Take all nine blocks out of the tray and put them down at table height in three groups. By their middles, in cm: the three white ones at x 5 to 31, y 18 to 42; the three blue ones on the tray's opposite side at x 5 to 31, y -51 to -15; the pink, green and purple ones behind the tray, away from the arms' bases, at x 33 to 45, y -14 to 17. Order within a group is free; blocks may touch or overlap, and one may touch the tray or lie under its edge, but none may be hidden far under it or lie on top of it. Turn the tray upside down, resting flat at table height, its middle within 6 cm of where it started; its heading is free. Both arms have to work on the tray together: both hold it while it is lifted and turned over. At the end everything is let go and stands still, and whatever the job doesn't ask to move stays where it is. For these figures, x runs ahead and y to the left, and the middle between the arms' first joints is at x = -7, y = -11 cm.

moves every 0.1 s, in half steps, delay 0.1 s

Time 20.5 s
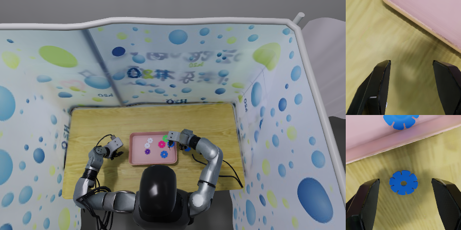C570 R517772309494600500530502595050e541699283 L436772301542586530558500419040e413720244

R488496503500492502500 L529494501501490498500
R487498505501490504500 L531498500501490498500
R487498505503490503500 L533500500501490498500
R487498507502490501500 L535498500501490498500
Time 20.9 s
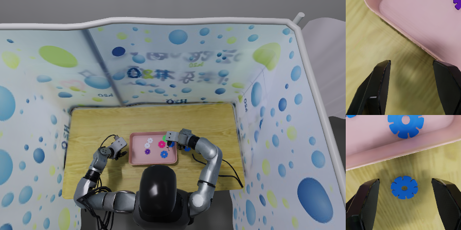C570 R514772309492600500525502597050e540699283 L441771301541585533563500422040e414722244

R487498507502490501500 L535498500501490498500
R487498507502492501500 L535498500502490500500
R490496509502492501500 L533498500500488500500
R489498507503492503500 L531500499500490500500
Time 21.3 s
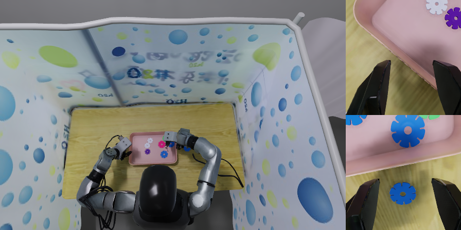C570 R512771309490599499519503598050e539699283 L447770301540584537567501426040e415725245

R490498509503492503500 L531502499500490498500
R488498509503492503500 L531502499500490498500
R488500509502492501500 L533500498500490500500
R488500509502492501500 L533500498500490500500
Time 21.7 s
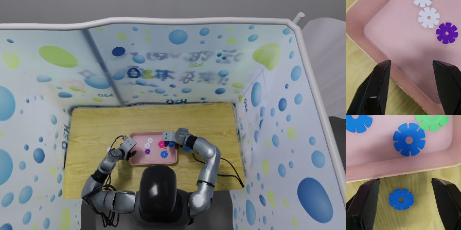C570 R509771310488599499514503599050e538699284 L453770302538584539572500430040e418730247

R488498509502492501500 L532500496500492500500
R490498509502492501500 L528502497500492500500
R490498509502492501500 L526502498502492500500
R492498508504494501500 L524500498502492500500
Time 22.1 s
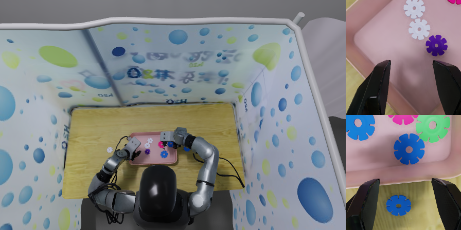C570 R506771310486599499510503599050e537699284 L458770301537583542575500434040e422735249

R494500508504494501500 L522500499500494500500
R496500507 L514500499e506504509
R496500507 L514502499500496500500e502500508
R496500507502496501500 L518502498
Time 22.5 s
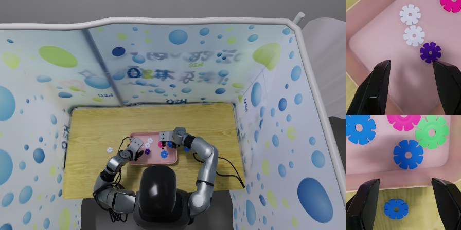C570 R505771310485599499507502600050e536699284 L460769302534583544578501437040e425738251

R496498507 L526502498499498496500
R496500507 L522502497500498498500
R498500507502496500500 L517502496
R498500507 L514500499500496500500e505502505
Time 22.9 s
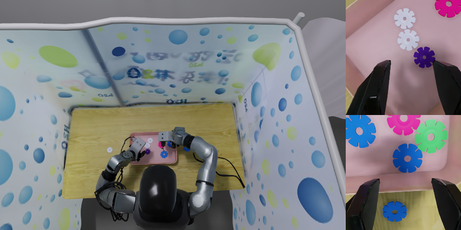C570 R504771311484599499505502600050e536699284 L463770301535583544579500438040e426739252

R500500506 L515500500e500498506
R498498507502498501500 L518502498
R498498507 L517502496500500498500
R498498507 L516502498
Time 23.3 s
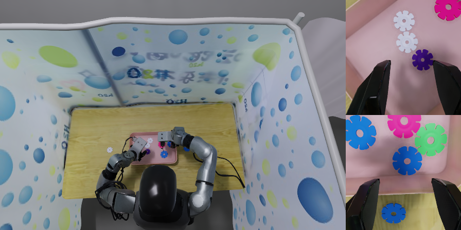C570 R503771311483599499504502600050e535699284 L465769302533583545580501440040e427739253

R500498506502498500500 L516502496500500498500e497496503
R498500507 L512500499e491490504
R498500507502496501500 L518502498500498498500
R500500506 L520502497
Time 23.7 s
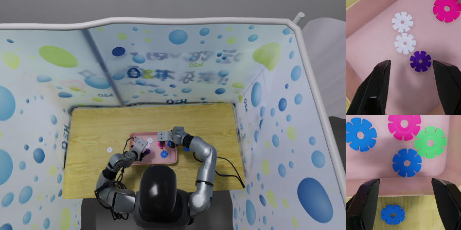C570 R502770311483599499502502600050e535699284 L466769302532583546581501441040e426738253

R500500506 L518502498e493490506
R501500506 L516502496e485482506
R500500506502498500500 L518502498499500496500
R499500504 L521502495
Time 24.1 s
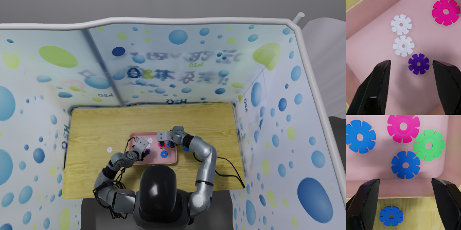C570 R502770311482598499501502600050e535700284 L467769302532583546581501442040e425737254

R501500506 L514502497
R501500506 L512502497e495492503
R501500506 L510502498e493490504
R503500505 L508502498
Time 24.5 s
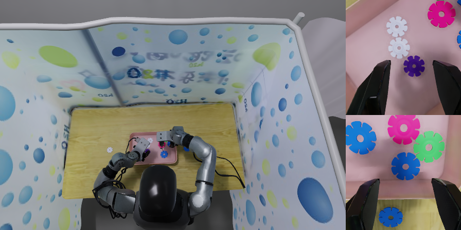C570 R501770312482598499501501600050e535700284 L468769302532582547582501442040e425737254

R503500503 L510502498
L504502499
hold
hold
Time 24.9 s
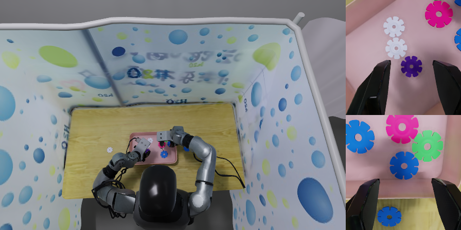C570 R502770312483598499501501600050e535700284 L469770301533582546581500442040e424736254

hold
hold
hold
hold
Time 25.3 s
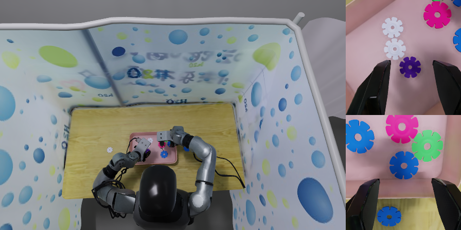C570 R502770312483598499501501600050e534700285 L469769301533582546581500442040e424736254

R500512500500502498500 L500512498
R500522500500506494500 L499524496
R502532500500510490500 L497532497
R504534501500512490500 L501532496
R506534500498512490500 L501532496
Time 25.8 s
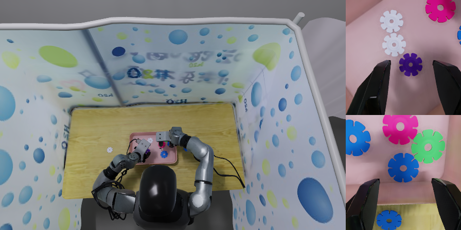C570 R501775312487599500504500600050e532703285 L469774300533583545581500442040e424737252

R506532499498512490500 L501530496
R504532499499508494500 L502530500
R504534499 L502532500
R504528499 L502528500
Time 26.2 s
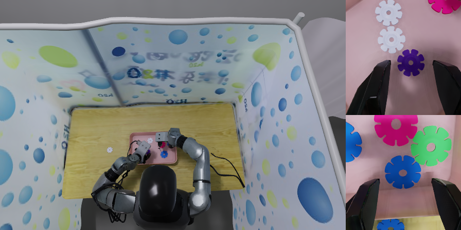C570 R502780312491600500509501600050e528707285 L469780300533582546581500442040e424738250

R501524498 L502524500
R502522500 L504520499
R504522493 L500520494
R506520490 L500518490
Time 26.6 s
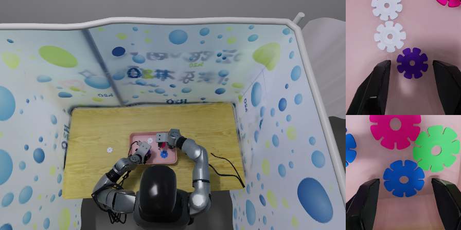C570 R501783312490600500509501600050e528709284 L469783300534582547581500442040e425739249

R508514490 L498514490
R505514488 L495514489
R505514488497500497483 L495514487495500503483
R505514488497500497483 L495514487495498503483
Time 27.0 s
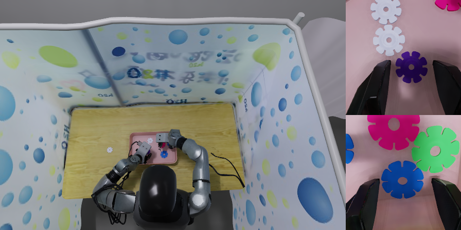C570 R501783312490599501509500600043e528709284 L470783301535580548581500442033e425739248

R506514490499500496490 L492514485495500503490
R506514490500500498493 L494512485495500503494
R508514490498500499493 L495512487495500503494
R506514490498500499493 L493512487493500506494
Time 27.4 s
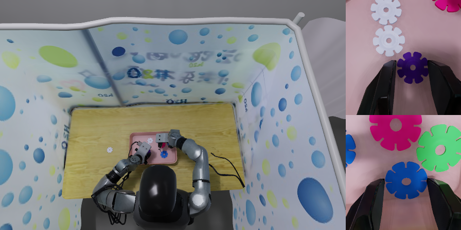C570 R501783312490599501509500600040e528709284 L470783301535580549582500442030e425739248

R503502495 L499500494495500503504
R500492498 L500490498495500503500
R498488499 L500486500
R498480499 L503476503
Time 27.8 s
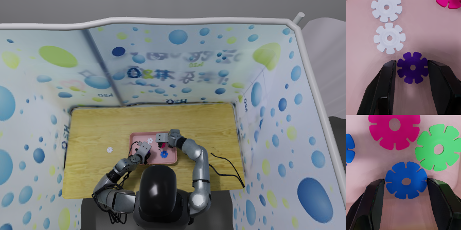C570 R502782313491600501509500600040e528708284 L469783300532583546582501442030e425739249

R497474495 L506464507
R496470491 L510454508503500495500
R497470488 L511450512505500495500
R498472490 L509452510505500495500
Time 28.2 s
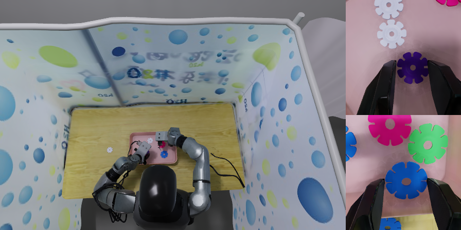C570 R502777314491600502509499600040e528704285 L468779299530584544581502442030e425738251

R498470490 L511452510506500492500
R495470489 L511450510506500492500
R495474489 L509454510504500493500
R495486489e506498500 L509466510505500495500
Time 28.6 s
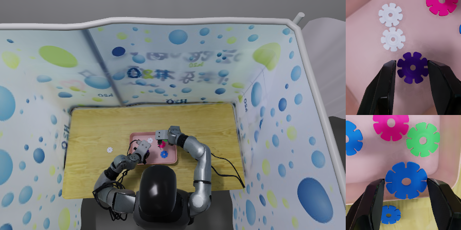C570 R502771313492600502509499600040e530701285 L469773299531584545581501442030e425738252

R498496490e506506500 L506478509505498495500e492486508
R499500496 L507484511505498495500e491488504
R499500496 L511486510505498495500
R499502494 L513486509504500493500
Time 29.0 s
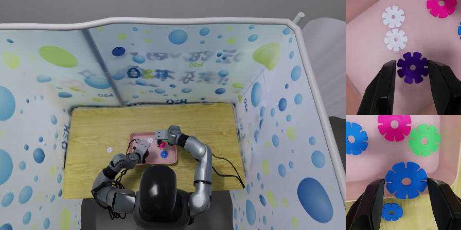C570 R501770313491600501509500600040e530701285 L468772299531584545581501442030e424736253

R499504494 L511486510504500493500
R499502496 L506488509505500495500
L502492508
L500494506
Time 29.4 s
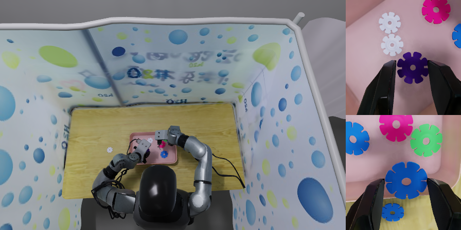C570 R501770312491600500509501600040e530701285 L470770300533583546581500442030e424736254

L499498502
hold
hold
hold
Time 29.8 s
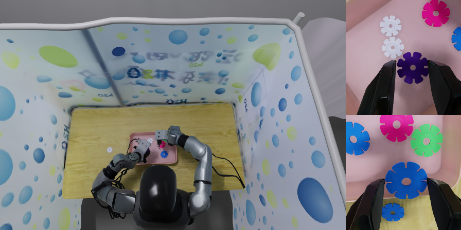C570 R501770312491600500509501600040e531701285 L470770300533582546581500442030e424736254

hold
R507502502500500500461 L497502511498496500490
R514502505 L496502524
R518502508500502500490 L496502532496494501490
R521500511 L497506530496496501490
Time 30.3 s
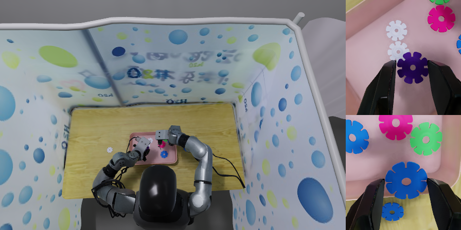C570 R503770313491600500509501600040e531701285 L469769304532582547583500444030e425735256

R521500511500504498490 L497508528494494501490
R524500513 L495508528497494503490e504488524
R526502512 L497506528497494503490e504486524
R523502511502504500490 L498506525496496501490
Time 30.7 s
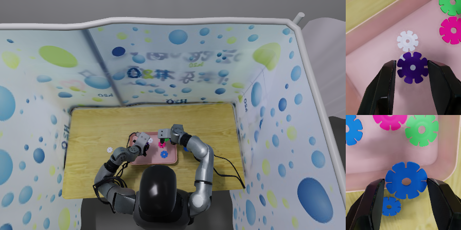C570 R506770314491600500510501599040e533701285 L468770310529583548585501447030e426734260

R521500511 L498506525496496499490
R521500511 L499506529496496501490
R521502511500502500490 L498504532496494501490
R524502513 L498506532496494501490
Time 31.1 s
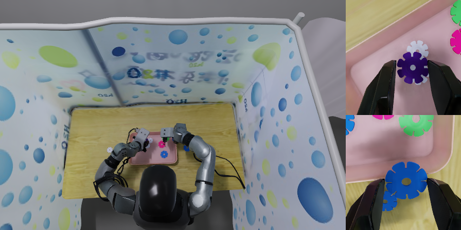C570 R509771316491600500512501599040e535701284 L467770315528584547586500450030e427732264

R524500513502504500490 L495506530496494501490
R526500512 L496506532
R526500512501504498490 L496504532499496502490
R521500511 L497504530499494502490
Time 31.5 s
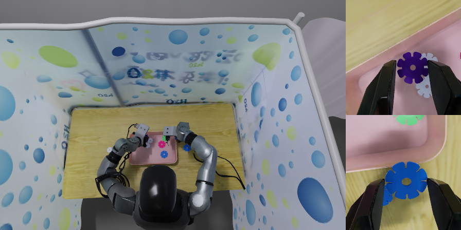C570 R513771317491600500513501599040e536701284 L466771321526585547588500453030e430731268

R521502511 L499502529498494500490
R521504511500504500490 L498502532498496500490
R523504511 L496502534499496502490
R524504513 L496502534499494502490
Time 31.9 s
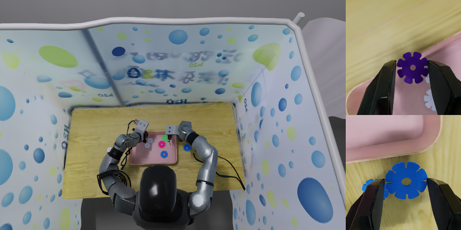C570 R515771319491600500514501599040e537702284 L465771326524585547590500456030e432729271

R523504511501504498490 L496502534499494502490
R519504510 L499502529
R516508508 L499504529499496502490
R516514508 L498506532499496502490
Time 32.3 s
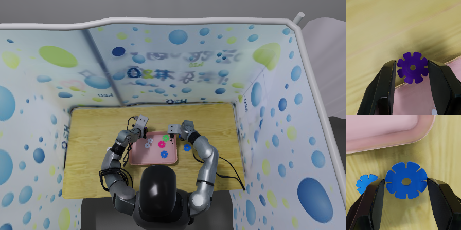C570 R518772320491600501515501599040e538703284 L464771331521586546591500459030e435727275

R516518508 L498506533499494502490
R512514507 L497506528
R512514507502502500490 L498512525
R512516507 L498518525500498502490
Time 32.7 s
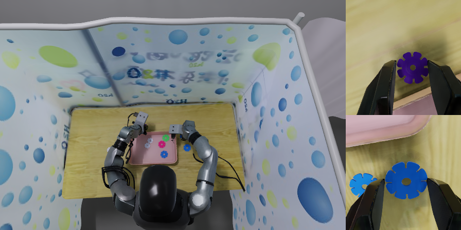C570 R519775321491600501516501599040e537705284 L464773336520587546592499462030e438726278

R512520507 L499520527500496502490
R512518507 L497520528
R512518507501502498490 L497518528500496502490
R512516507 L496516526
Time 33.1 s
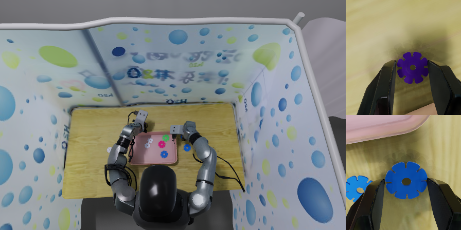C570 R520779321490600501516501599040e537708284 L463777340519587546593499464030e442725280

R512514507 L498514523501498504490
R514510507 L497510519
R512510505 L498510515
R509510504 L497510511
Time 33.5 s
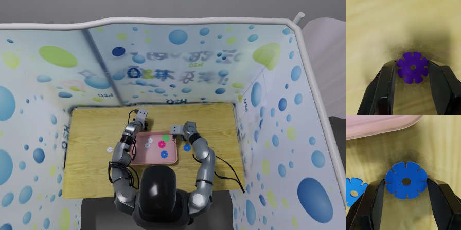C570 R521781322490600501517501599040e535711283 L463781342518587546594499466030e447724282

R507512504500502498504 L500508510501500504504
R507512504 L502504508
R509508504501502498490 L502502508
R511506503 L501502506
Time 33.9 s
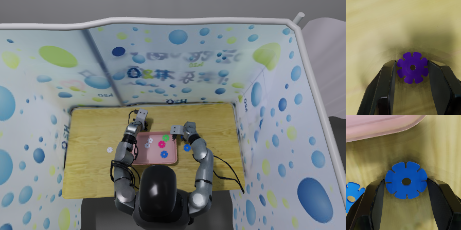C570 R521783322490600500517502598040e534712283 L462783343517587545594499467030e449724283

R509504502501500498514 L501500506503504503514
R507504502501500498511 L503496503501504504511
R507502504501500498506 L505496503501504504506
R507502504 L505496503
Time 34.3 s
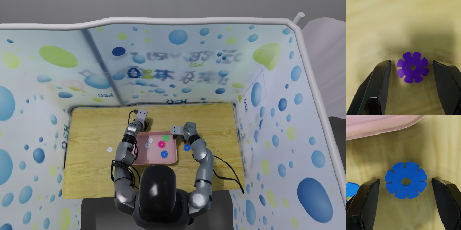C570 R521784322490600500517502599050e534713283 L462783343517587546594499466040e450724283

R509500502 L505496503
R509500502 L503494503
R504488501 L501484504
R500476502 L500474502
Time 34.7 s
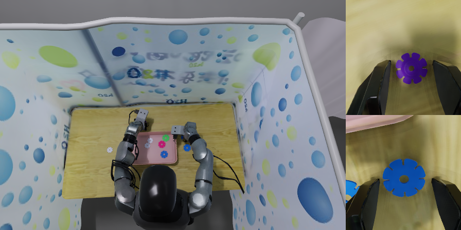C570 R522783322491600501517501598050e535712283 L463783343517587546594500465040e449724283

R500468498 L500466502
R498472499 L502466501
R495484497 L506478500
R494492500 L506490500
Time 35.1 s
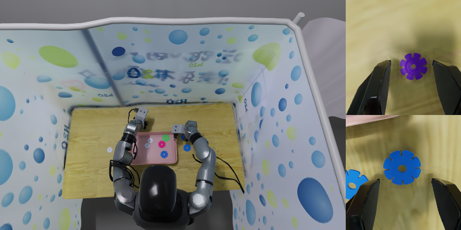C570 R522779322492600501517501599050e536709284 L462778344515588546593503464040e448722283

R498496500 L504494501
R499496502 L502496501
R497496503 L502496501
R497496503 L500496502
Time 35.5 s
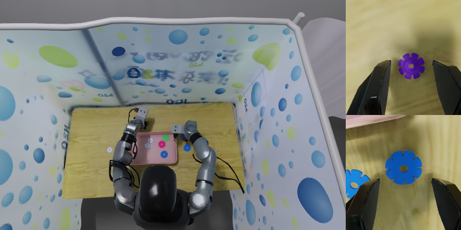C570 R522779322492600500517501599050e537708284 L462778344515588546593502464040e447722283

R498496500
hold
hold
hold
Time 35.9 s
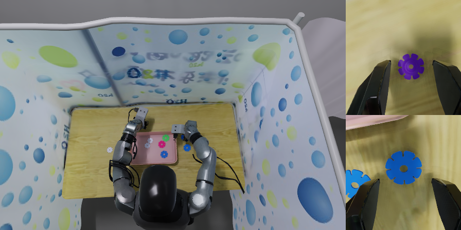C570 R522778322492600500517501599050e537708284 L463777344516587546594501465040e447722283

hold
R491492496503504503500 L502494493501506498500
R483486488503508505500 L507490486501512498500
R477484481502510508500 L509488479500516498500
R474486478500510508500 L515490478500518498500
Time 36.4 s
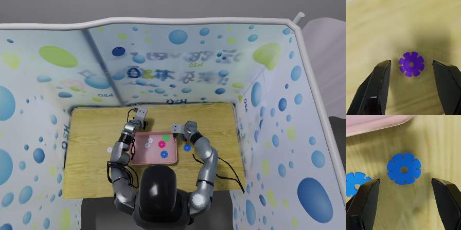C570 R520776321489599503521499598050e539706283 L463776342519587546592501460040e444723282

R474484478502510508500 L513490476500518498500
R477486481501510506500 L511494479500514498500
R476488479501510506500 L511494479500516498500
R474488480502510508500 L513494476500516498500
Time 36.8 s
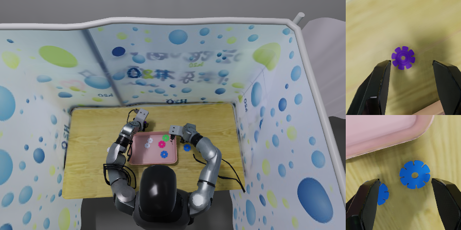C570 R517774318486599505527498596050e541703283 L464773339524586545588501452040e439723280

R472486478502510508500 L510494475500518498500
R470486479502510508500 L512494472500518498500
R472486478502510508500 L510494475500518498500
R472490478502510510500 L512498474500518498500
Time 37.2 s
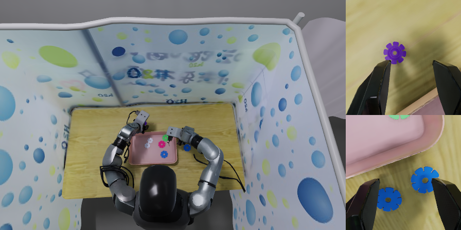C570 R513771315483598509534497594050e543702282 L465771336529585543582501443040e436722278

R469494477502512510500 L512500474498518499500
R469498475502512510500 L510502473500520498500
R468498473502512510500 L510502475500520498500
R471498476502510510500 L509502477502518500500
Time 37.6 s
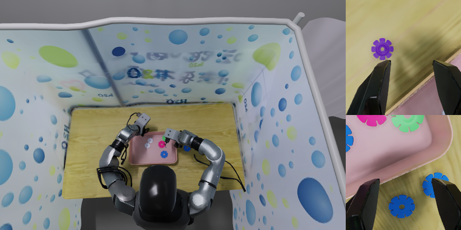C570 R509771311480597513542497591050e545703282 L467771331536585539575499434040e433722276

R471498476500510510500 L509502479502518500500
R469496477502510510500 L505504478502518500500
R469496475502512510500 L505504478502520500500
R469496475502512510500 L507504478502520500500
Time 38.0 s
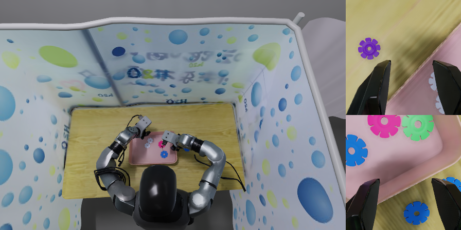C570 R505771308477596517548496588050e546705281 L469770327541584535567498426040e430722275

R469496477500510510500e507528494 L505502480502518500500
R472496478500508510500e505528495 L505502480502516500500
R472494480502508510500 L504502483502514500500
R473492484504508509500 L504504484500512500500
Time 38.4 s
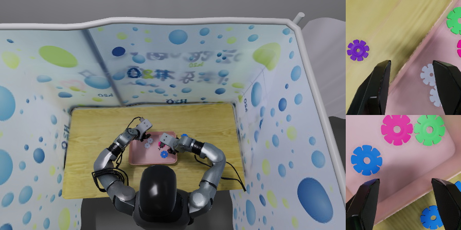C570 R501771305474595520554497584050e547709280 L471770324545583532559498420040e428721273

R473496482502506508500 L500504485500512502500
R473496484500506508500 L499504486500510502500
R477496483500504508500 L499504488502510500500
R480496484500504508500 L501504489502508500500
